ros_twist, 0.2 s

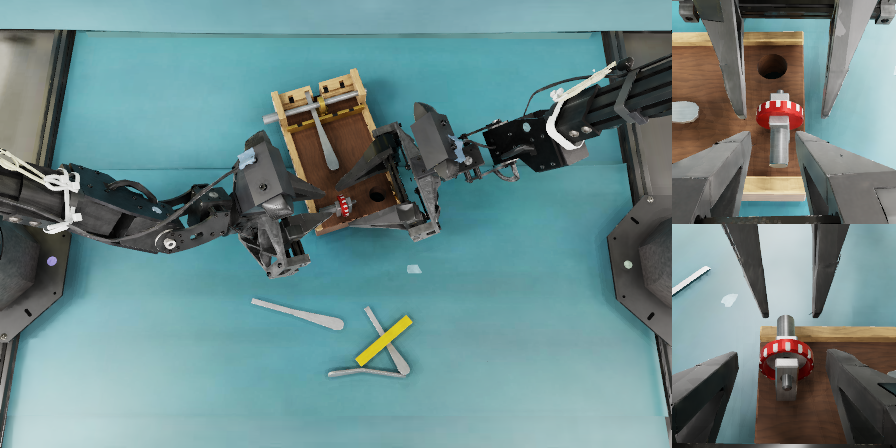R 79 -17 56, -29 91 -28, 95 31 1, 44. L 71 23 73, 29 -78 -56, -94 -35 -1, 24. Camera -134 -1 685, 28 1 -96, 1 -100 0

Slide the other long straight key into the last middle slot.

right_twist: {linear: {x: -0.024, y: -0.019, z: 0.088}, angular: {x: -0.10, y: -0.22, z: -0.14}}
right_gripper: {position: 0.044}
left_twist: {linear: {x: 0.058, y: 0.071, z: 0.045}, angular: {x: -0.23, y: -0.29, z: -0.05}}
left_gripper: {position: 0.024}
